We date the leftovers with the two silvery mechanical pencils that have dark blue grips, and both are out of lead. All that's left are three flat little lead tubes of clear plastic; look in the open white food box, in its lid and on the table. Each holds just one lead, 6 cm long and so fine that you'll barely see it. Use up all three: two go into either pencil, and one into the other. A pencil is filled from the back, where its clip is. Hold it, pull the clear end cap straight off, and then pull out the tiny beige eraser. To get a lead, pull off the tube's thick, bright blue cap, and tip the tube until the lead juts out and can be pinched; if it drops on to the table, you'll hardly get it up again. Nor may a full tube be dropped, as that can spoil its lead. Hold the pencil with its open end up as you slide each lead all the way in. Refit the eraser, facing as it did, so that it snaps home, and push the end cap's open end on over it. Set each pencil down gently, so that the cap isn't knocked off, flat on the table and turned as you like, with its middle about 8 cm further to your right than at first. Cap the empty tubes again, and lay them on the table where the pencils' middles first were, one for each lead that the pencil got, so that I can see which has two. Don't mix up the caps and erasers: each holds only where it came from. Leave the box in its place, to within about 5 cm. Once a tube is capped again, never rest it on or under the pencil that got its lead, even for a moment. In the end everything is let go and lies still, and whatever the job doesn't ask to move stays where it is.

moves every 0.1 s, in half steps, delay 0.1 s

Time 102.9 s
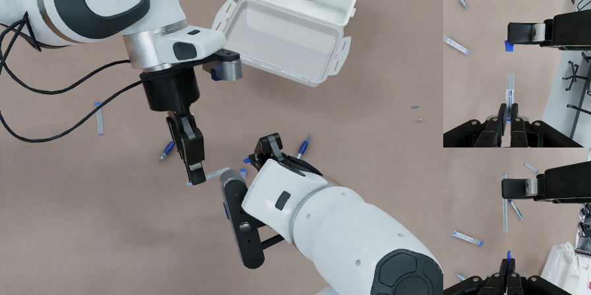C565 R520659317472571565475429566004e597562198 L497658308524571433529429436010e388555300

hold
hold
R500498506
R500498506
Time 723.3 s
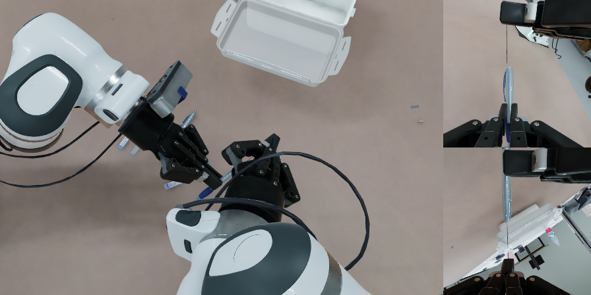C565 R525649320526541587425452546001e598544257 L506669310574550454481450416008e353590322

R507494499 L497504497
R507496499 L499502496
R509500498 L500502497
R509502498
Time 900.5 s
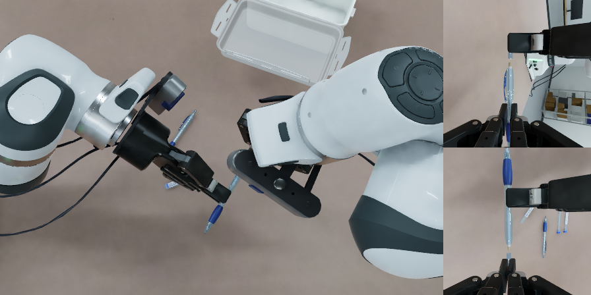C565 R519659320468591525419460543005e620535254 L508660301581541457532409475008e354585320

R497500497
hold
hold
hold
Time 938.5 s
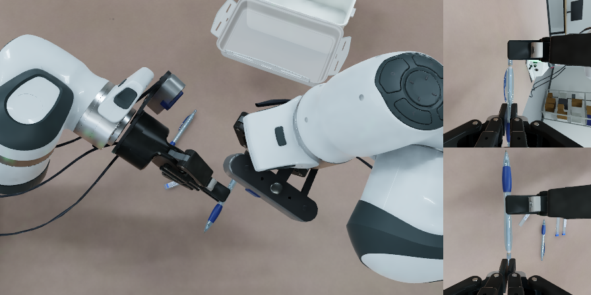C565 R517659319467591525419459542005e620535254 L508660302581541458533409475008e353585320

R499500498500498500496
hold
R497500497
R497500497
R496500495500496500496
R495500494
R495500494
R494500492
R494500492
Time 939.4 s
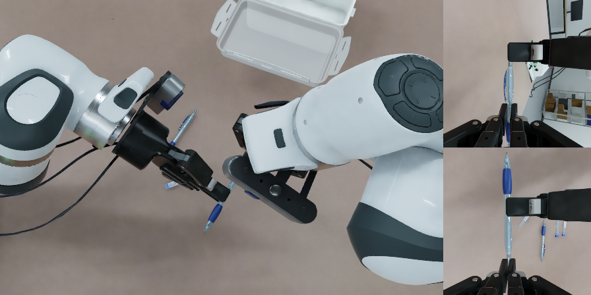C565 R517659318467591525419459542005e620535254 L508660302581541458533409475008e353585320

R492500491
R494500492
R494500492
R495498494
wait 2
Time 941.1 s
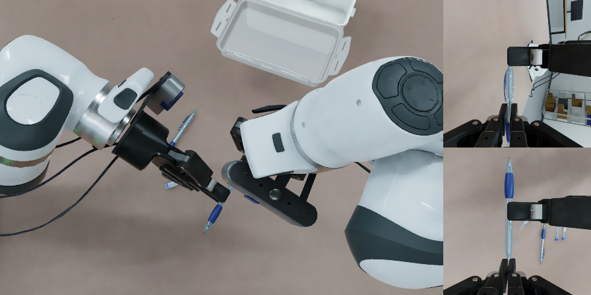C565 R516659317467591524417460539005e619535254 L508660301581541458533409475008e353585320

hold
R499498498500500500520
R499498498500500500520
R499498498500500500520
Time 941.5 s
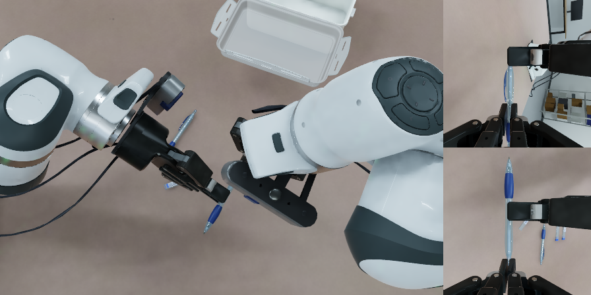C565 R516659316467591524418459539010e619535254 L508660302581541458533409475008e353585320

R501500502500502500509
R506500508 L502500496
R508500509 L503500495
R508500509 L503500495
R508500509 L503500495
R506500508 L503500495
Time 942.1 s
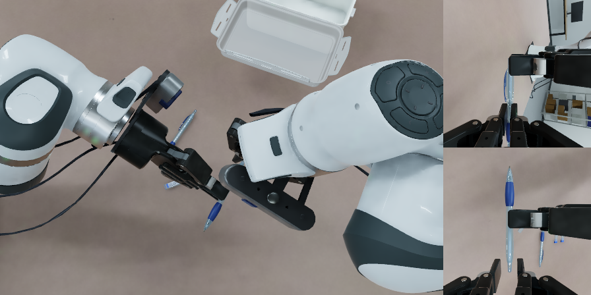C565 R515659316466591524418459539025e619535254 L508660302581541458533409475008e353585320

R505500506 L503500495
R503500503 L503500495
R514500522 L502500496
R525498545
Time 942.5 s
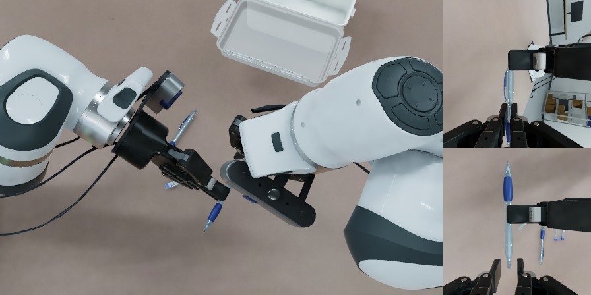C565 R516659317467591524418459540025e619535254 L508660302581541458533409475008e353585320

R546498564500504497500
R561498572502510496500
R555498559502510496500
R568500540504522492493
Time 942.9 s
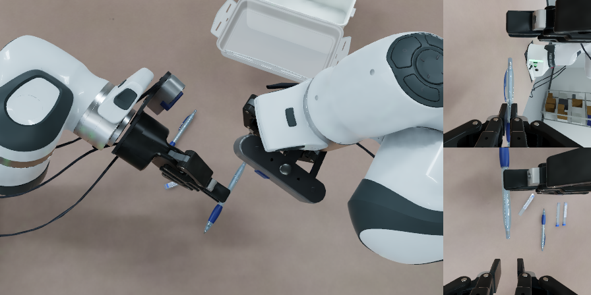C565 R522659326468591526420459544025e620535255 L508660302581541458533409475008e353585320

R580504524505532491493
R566502510504528492493
R578502505504532492500
R586500506505536491500
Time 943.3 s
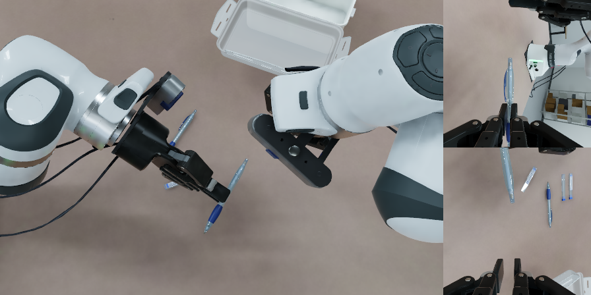C565 R531660332476592532426461555018e622535256 L508660302581541458533409475008e353585320

R571500500505530493500
R578500502506532492500
R586500503505536491500
R570500499505528493500
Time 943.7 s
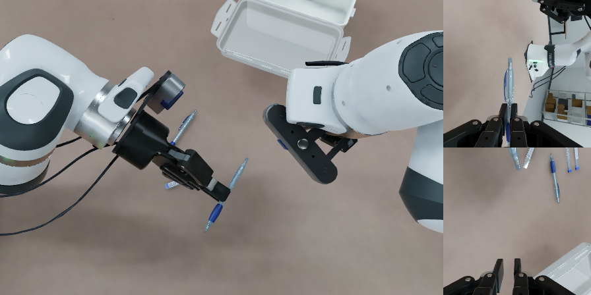C565 R541661335486592538436462567018e625534254 L508660302581541458532409475008e353585320

R575500502505530493500
R583502503506534492500
R575502502504530492500
R581504503502528493500
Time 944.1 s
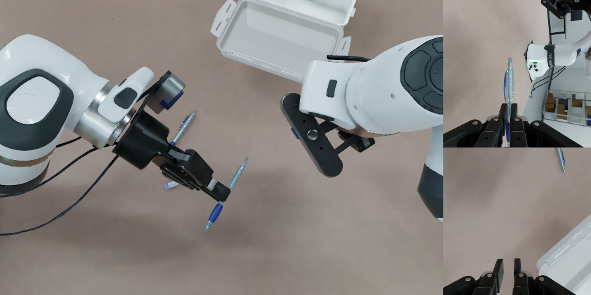C565 R551662338496591541448463577018e628534253 L508660302581541458532409475008e353585320

R585504504500526494500
R597508507499528496500
R578506502500520497500
R581506503497518497500 L504500502504504499500
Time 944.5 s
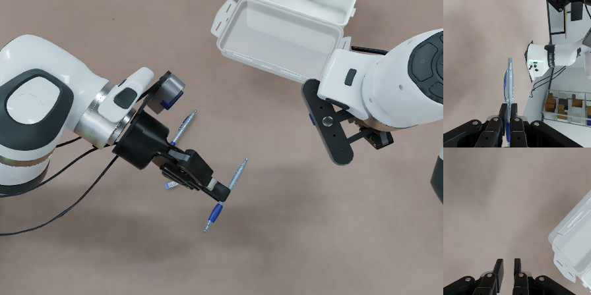C565 R563663340505592540460465585018e629534252 L508660302581541458533409475008e353585320

R585508504496516498500 L511502504508508501500
R595512507493518501500 L515504508513512500500
R579510501493514501500 L515506508511510501500
R581512500490510503500 L519510510515512503500
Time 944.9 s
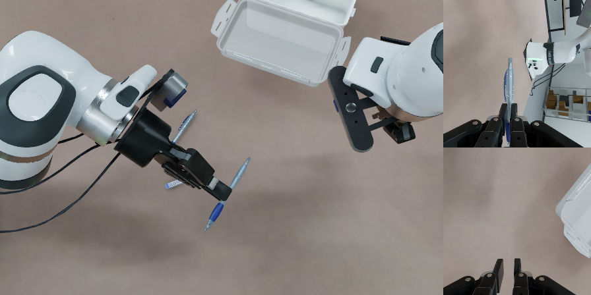C565 R575665344510592537469467589018e632533252 L509660302580540456530409472008e354585320

R580514498488506505500 L522512510519516505500
R587518500485506507500 L523512512522520505500
R568514497488504507500 L520512512519516505500
R568514497486504509500 L520512515522516505500
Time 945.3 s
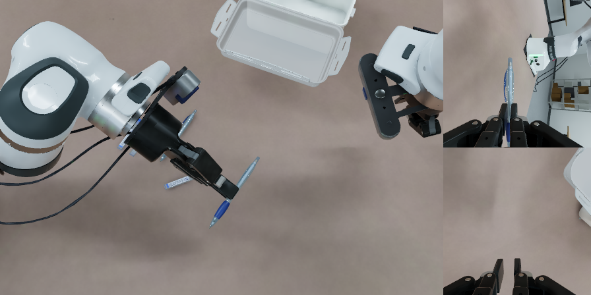C565 R587667346512594532476472593018e634533252 L511661303577543453527411464008e358584320

R568516497485504510500 L520512515522518505500
R578518500483504511500 L523512515524520503500
R562514500488502510500 L520510515519516505500
R567516501488502510500 L521510516521516503500
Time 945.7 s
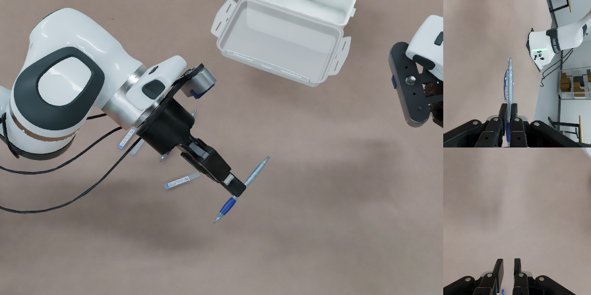C565 R599670348511596524481478596018e636533253 L514662305573547450524414454008e363581320

R567520501486502509500 L522510513521516503500
R576522504485504510500 L523512515524520503500
R561520504486502509500 L519510513521516503500
R566524507486502509500 L521508516521516503500
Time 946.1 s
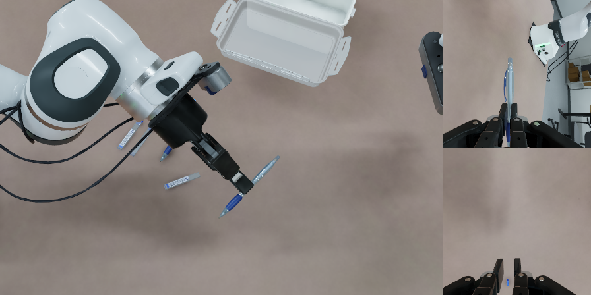C565 R610672350507598518486483598018e638534254 L517663306568552448520419445008e368579320

R570530509485504507500 L521508516521516503500
R581534513482504507500 L523510518523520502500
R568530513484502503500 L519508516520516502500
R572530520486502502500 L521508516520516502500
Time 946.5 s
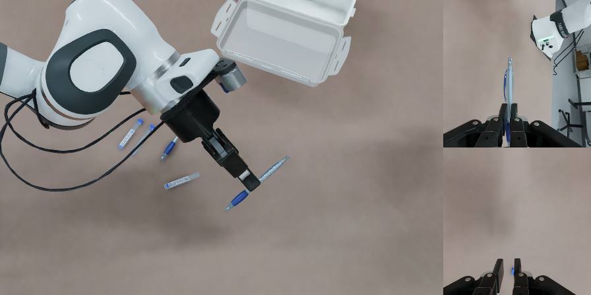C565 R621674351503599511491489599018e640534256 L520663308564556447515424437008e373577319

R573532525484504503500 L523508515521518503500
R583536527483506504500 L524508516523520502500
R567530524486502502500 L522506513520516502500
R556550523489500499500 L527506517523520502500
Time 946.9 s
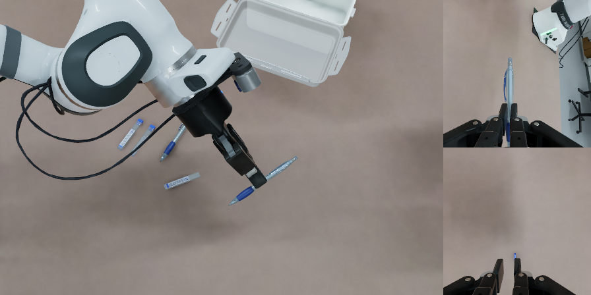C565 R631677352500600505495495600018e638535261 L522665309559561447509430429008e379577318

R540570519490500498500 L530510520527524501500
R524588513493498498500 L536512524533530501500
R519598516495496497500 L542510528534532500500
R513576515498496494500 L546510527535532502500
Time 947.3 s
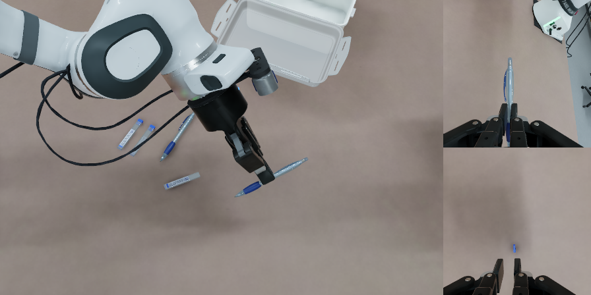C565 R637684353498600501497499600018e633537269 L526666312552568448500439421008e385576317

R507552515498496494500 L546508527535534502500
R504528515 L545510525534534500500
R502512514 L543508526534534500500
R500506513 L543510526534534500500
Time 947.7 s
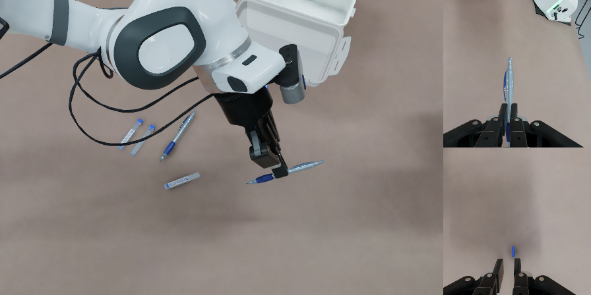C565 R638692354501600499497501600018e627540277 L532667315544576452486453413008e395577315

R501506510 L543510526534534500500
R501508507 L543512526534534500500
R501508504 L545512525531534500500
R503508503 L546512524531534500500
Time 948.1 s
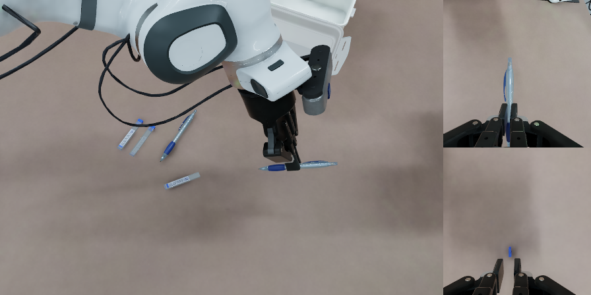C565 R638692355500600500496500600018e627540277 L537669319536584460471469409008e404577312

R501506502 L546514524531534500500
L548516523530536498500
L549518521530536498500
L551522520528536500500
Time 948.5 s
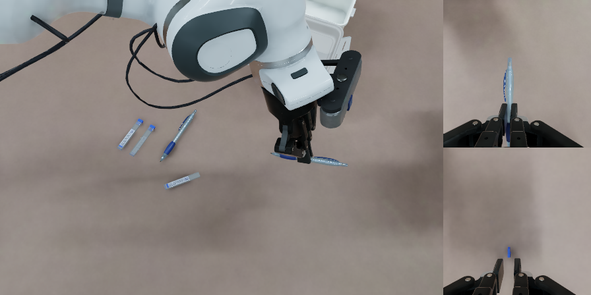C565 R638693355500600499495501600018e626541278 L542669323529591470456485411008e412579308

L554524520527536498500
L555528519527536498500
L555530519527536498500
L555530519526534499500
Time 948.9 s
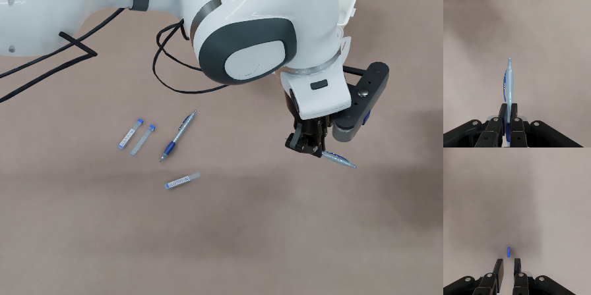C565 R638693355501600499495501600018e626541278 L548670326524595481441499419008e419581304

L552530519526534499500
L552528519526536499500
L552530519528536500500
L552530519528536500500
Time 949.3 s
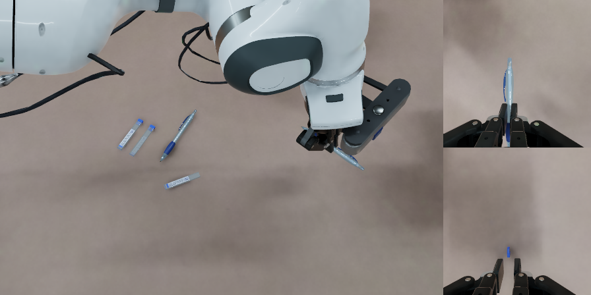C565 R638693356501600499495501600018e626541278 L553671330521597493428511431008e426585300

L554532517528536500500
L553536516527536501500
L551542517527536501500
L542558512518526500500
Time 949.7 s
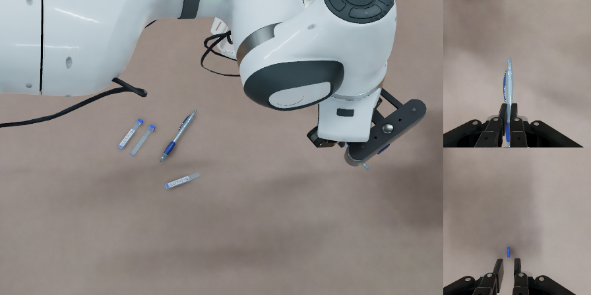C565 R638693356501600499495501600018e626541278 L559673333521598505418520447008e431589296

L531570505513518500500
L524574503506512498500
L521564500503510497500
L520556499500508497500
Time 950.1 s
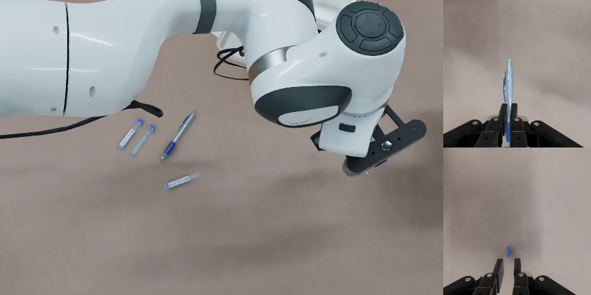C565 R638693356501600499495501600018e626541278 L562679335520597511413522456008e435594293

L519548497499506496500
L519542495499504496500
L518542493499504496500
L518542493
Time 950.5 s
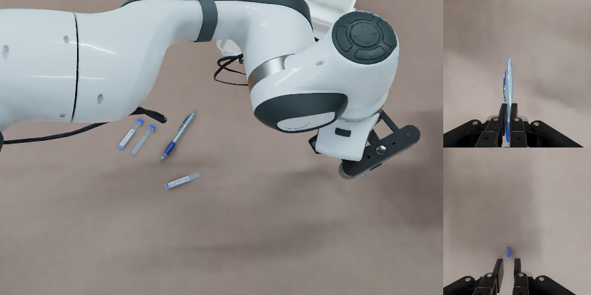C565 R638693356501600499495501600018e626541278 L562683335520597511413522456008e436597293

L518542493
L518542493
L518538493502504496500
L518532493502504496500
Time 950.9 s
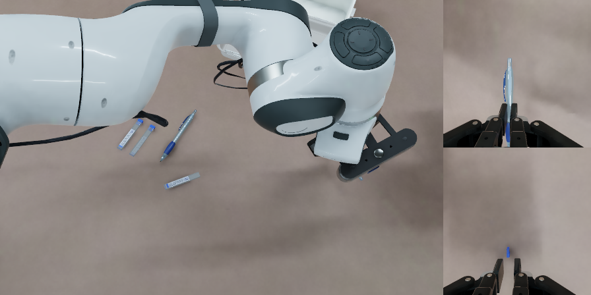C565 R638693356500600500495500600018e626541278 L562686335520597511413522456008e436599293

L516526491
L516522491
L515522493
L515522493
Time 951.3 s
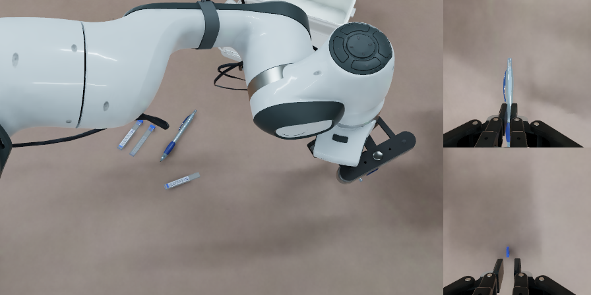C565 R638692356500600500495500600018e626541278 L563687335520597511413523457008e436599293

L512520493
L509516495
L506508498
hold
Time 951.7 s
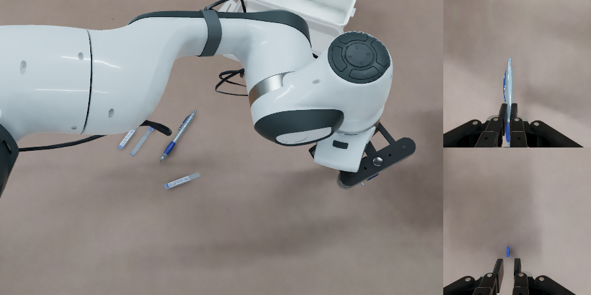C565 R638693356500600500495500600018e626541278 L564690334521597511413524458008e437601293

L500496503
L498494501
L499496498
hold
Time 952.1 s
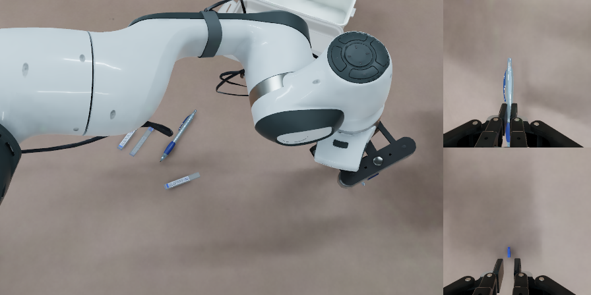C565 R638693355500600500496500600018e626541278 L565690335522597511413525458008e437602293

L497498497
L497498497
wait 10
R502510499 L496510498
R502520499500502500500 L496520498
R502520499 L496520498
R501524502 L497526500
R504526505 L498530501
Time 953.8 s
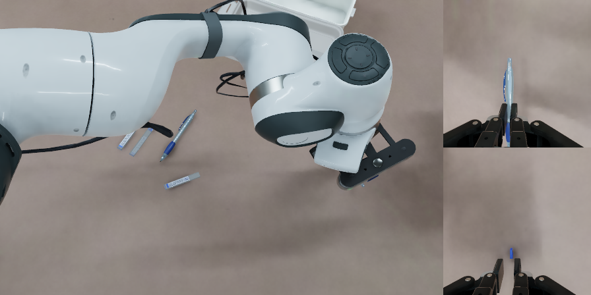C565 R638693354499600499497501600018e626540278 L564691334521597511412524458008e437602293

R505526509 L498530504
R509526511 L501530504
R512528511 L504530505
R513530512 L504526505
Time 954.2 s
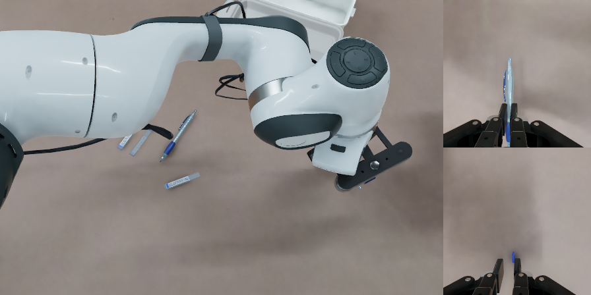C565 R637694354498600499498501600018e626541278 L563693334520597510412523458008e437603293

R513530512 L507524505
R513528512 L508520506
R513526512 L508518506
R513524512 L511518507
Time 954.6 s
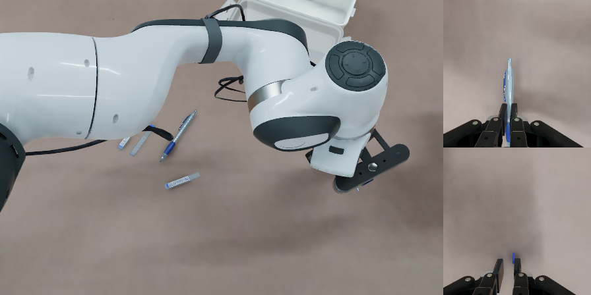C565 R637694353498600499498501600018e626541279 L563694333520597510412522458008e438603293

R513524512 L511518507
R512522511 L511518507
R508516509 L511518507
R503508510 L512518508
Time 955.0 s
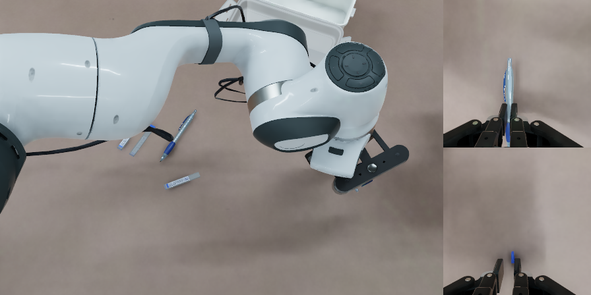C565 R638697354500600500497500600018e625542281 L563695333520598510412522458008e438604293

R499500511 L512516508
R498496510 L511514507
R498494504 L509510508
R499496498 L507504505
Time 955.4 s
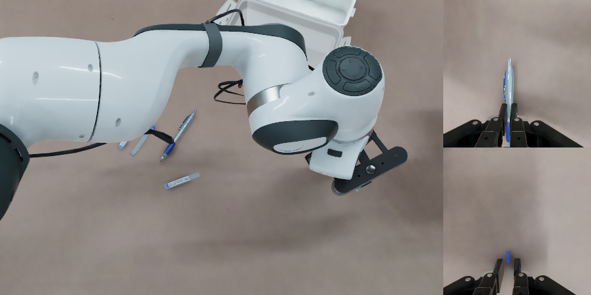C565 R639698355501600500496500600018e624543283 L563697334521597510412523458008e438605293

R499496496 L504500505
R498496494 L503496503
R498496494
R498496494
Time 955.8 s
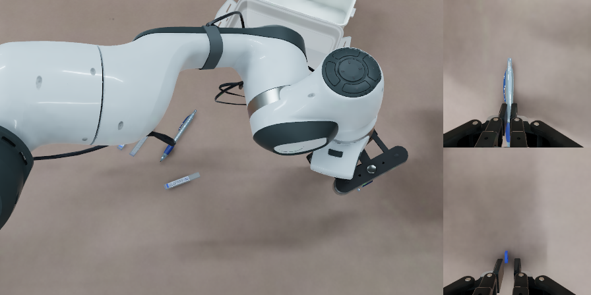C565 R639698356501600500496500600018e624543283 L564697334522597511413524458008e438606292

R498496494
R499496496 L496502498
R499496496 L496502498
R499496498 L496502498
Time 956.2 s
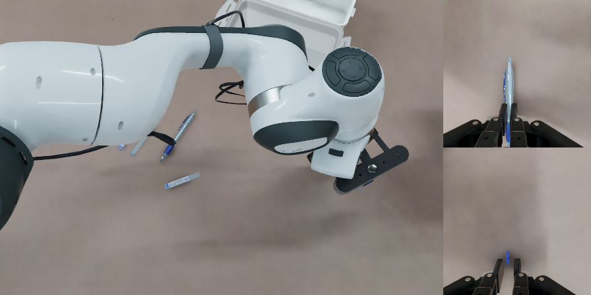C565 R638698355500600499496501600018e624543283 L565697335522597511413525458008e438606292

R499496498 L496500498
R499496498
R499496498
R499496498
R499496498
R499496498
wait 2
R502500496
R502502496
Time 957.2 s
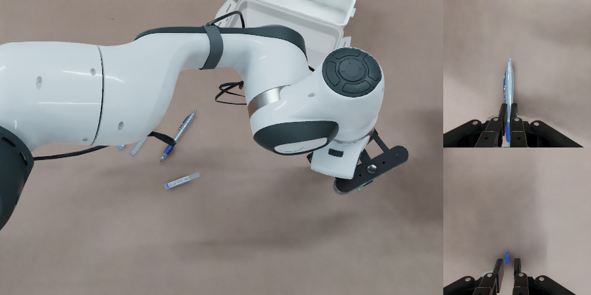C565 R638697355500600500496500600018e624543282 L564697334522597511413524458008e438606292

R502502496
R502502496
hold
hold
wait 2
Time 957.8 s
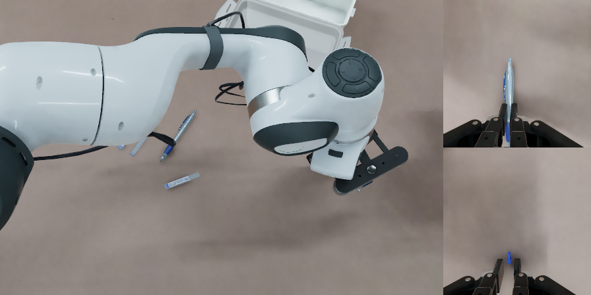C565 R638698355500600499496501600018e624543282 L564697334522597511413524458008e438606292

hold
L497498500
L499500498
R501498502500500500491
R501500502500500500491 L500502500
R501500502500500500485 L500502500497500500507
